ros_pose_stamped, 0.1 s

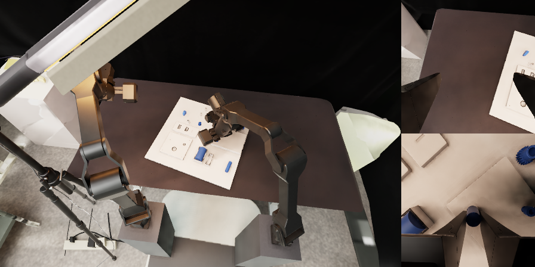R 363 1 51, 20 14 -97, 57 -82 0, 13. L 335 376 282, 58 6 -81, 11 -99 0, 86. Camera -165 42 848, 56 3 -83, 11 -99 3
right_pose: {position: {x: 0.3627, y: 0.0008, z: 0.0514}, orientation: {x: -0.948, y: -0.293, z: -0.116, w: 0.038}}
right_gripper: {position: 0.0129}
left_pose: {position: {x: 0.3352, y: 0.3759, z: 0.2823}, orientation: {x: -0.951, y: -0.054, z: -0.304, w: 0.016}}
left_gripper: {position: 0.0860}

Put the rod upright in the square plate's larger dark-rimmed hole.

right_pose: {position: {x: 0.3622, y: 0.0011, z: 0.0558}, orientation: {x: -0.948, y: -0.294, z: -0.117, w: 0.038}}
right_gripper: {position: 0.0000}
left_pose: {position: {x: 0.3352, y: 0.3760, z: 0.2822}, orientation: {x: -0.951, y: -0.054, z: -0.303, w: 0.016}}
